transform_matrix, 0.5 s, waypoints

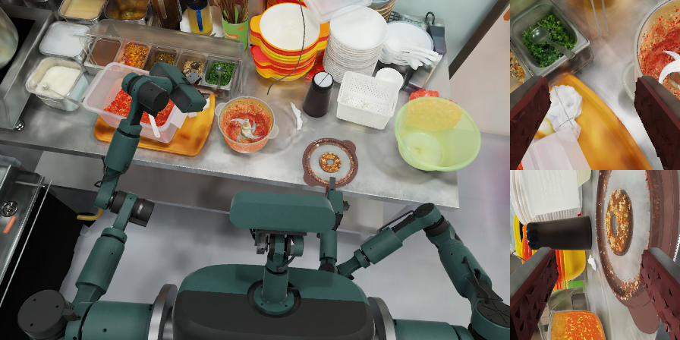R 438 -186 47, 97 -10 -21, -21 2 -98, 42. L 657 223 195, 53 -41 -74, -71 -70 -12, 44. Camera -4 42 1100, 41 1 -91, 6 -100 2
right matrix: -0.100 -0.209 0.973 0.438 -0.995 0.025 -0.097 -0.186 -0.004 -0.978 -0.211 0.047; gripper: 0.042
left matrix: 0.470 -0.707 0.528 0.657 -0.589 -0.697 -0.409 0.223 0.657 -0.119 -0.744 0.195; gripper: 0.044

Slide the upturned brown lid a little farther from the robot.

right matrix: -0.099 -0.208 0.973 0.426 -0.995 0.025 -0.096 -0.183 -0.004 -0.978 -0.209 0.071; gripper: 0.086
left matrix: 0.471 -0.707 0.527 0.653 -0.590 -0.697 -0.408 0.227 0.656 -0.119 -0.745 0.210; gripper: 0.086
